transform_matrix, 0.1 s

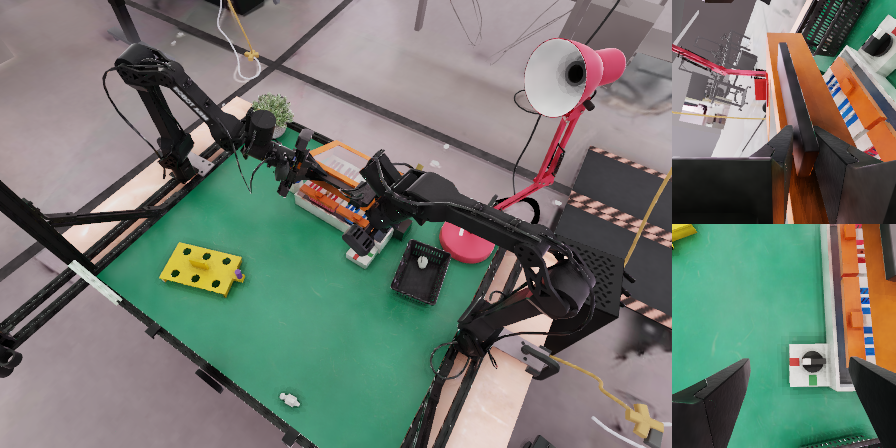R 46 -128 183, 3 50 -86, 100 -5 0, 63. L 129 42 168, 28 -91 -31, -47 16 -87, 11. Camera -389 -344 914, 46 31 -83, 55 -83 0
right matrix: 0.037 0.999 0.027 0.046 0.864 -0.046 0.502 -0.128 0.503 0.004 -0.864 0.183; gripper: 0.063
left matrix: -0.841 -0.465 0.276 0.129 -0.386 0.158 -0.909 0.042 0.379 -0.871 -0.312 0.168; gripper: 0.011

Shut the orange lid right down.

right matrix: 0.037 0.999 0.026 0.046 0.864 -0.045 0.501 -0.128 0.502 0.004 -0.865 0.183; gripper: 0.064
left matrix: -0.883 -0.372 0.286 0.114 -0.386 0.228 -0.894 0.043 0.267 -0.900 -0.345 0.144; gripper: 0.017
